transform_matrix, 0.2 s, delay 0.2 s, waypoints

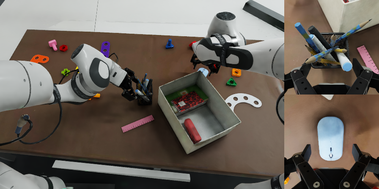R 632 -287 42, -1 0 -100, 48 88 0, 83. L 458 34 91, 7 -60 -80, -99 -12 0, 87. Camera -8 -38 847, 51 6 -86, 9 -100 -2
right matrix: -0.879 0.476 -0.008 0.632 0.476 0.879 0.002 -0.287 0.008 -0.002 -1.000 0.042; gripper: 0.083
left matrix: 0.098 -0.993 0.069 0.458 -0.792 -0.120 -0.599 0.034 0.603 0.004 -0.798 0.091; gripper: 0.087

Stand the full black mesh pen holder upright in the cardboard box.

right matrix: -0.873 0.487 -0.006 0.632 0.487 0.873 0.007 -0.287 0.009 0.003 -1.000 0.043
left matrix: 0.102 -0.993 0.067 0.461 -0.791 -0.122 -0.600 0.024 0.603 0.008 -0.798 0.087
